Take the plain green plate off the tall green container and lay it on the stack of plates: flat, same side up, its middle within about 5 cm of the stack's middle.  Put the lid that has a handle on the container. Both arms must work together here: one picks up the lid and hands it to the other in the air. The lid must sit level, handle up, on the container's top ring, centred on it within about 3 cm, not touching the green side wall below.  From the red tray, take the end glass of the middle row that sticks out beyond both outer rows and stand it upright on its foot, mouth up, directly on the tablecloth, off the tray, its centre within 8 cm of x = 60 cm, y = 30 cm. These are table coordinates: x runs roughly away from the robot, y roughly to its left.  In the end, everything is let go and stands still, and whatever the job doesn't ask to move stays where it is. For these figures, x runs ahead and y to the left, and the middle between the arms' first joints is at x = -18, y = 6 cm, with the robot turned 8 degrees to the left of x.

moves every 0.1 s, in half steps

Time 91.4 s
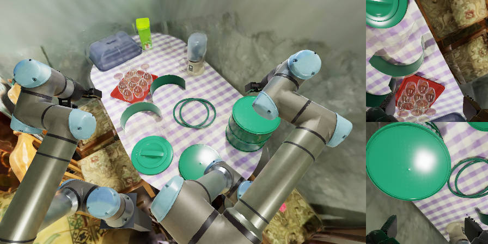C557 R578652386500587550400500499087 L399653383500588548400501497088

R495508502495502496500
R488518506494504490500
R475534510486508482487
R470546512483510476487
R456562518475514468474
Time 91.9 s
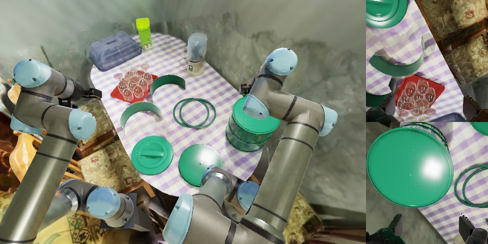C557 R574658388513590541401512504075 L399653383500588548400501497088

R450572520472516462486
R439582524468520456473
R440584522467520453485
R439584526467520453472
R439582524467520453484
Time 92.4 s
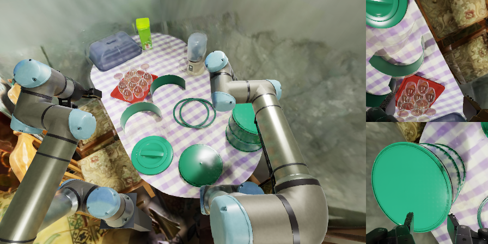C557 R561676393548586514412547511041 L399653383500588548400501497088

R441580525468520456473
R445578522468518456486
R477576516475514468483
R505574509484510477494
R527554500494504490500
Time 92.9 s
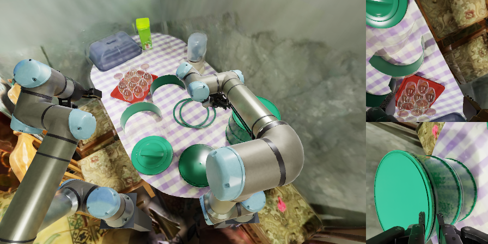C557 R555695397570571492430571509015 L399653383500588548400501497088

R525538499
R517516497
R507506499
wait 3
R507506499
R513512500
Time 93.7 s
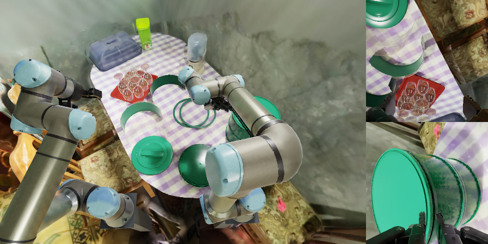C557 R558697396570571492430571508015 L399653383500588548400501497088

R523520498
R526522497
R526522497
R521518499
R511510501
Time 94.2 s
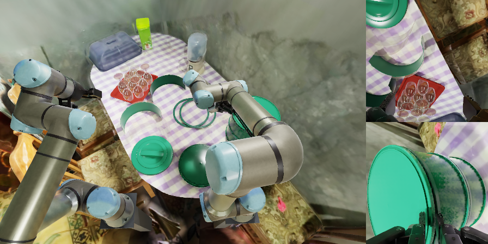C557 R563702396570571492430571508015 L399653383500588548400501497088

R504504500
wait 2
R503502499
R503502499
R504504500
R504504500
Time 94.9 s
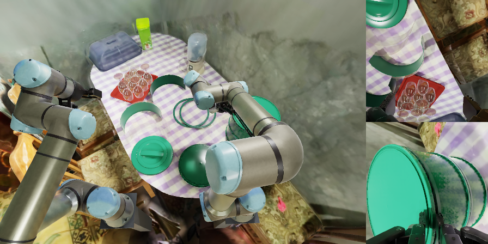C557 R564702396570571492430571508015 L399653383500588548400501497088

R504504500
R503504499
R503504499
R504504500
R500500500
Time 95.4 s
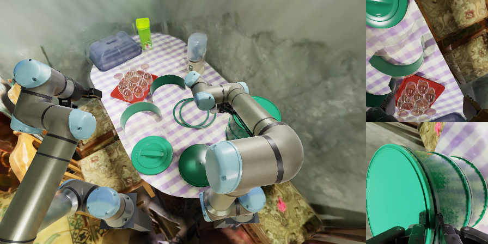C557 R564703396570571492430571508015 L399653383500588548400501497088

R500500500
hold
hold
R503500499500500500484
R504500500500500500484
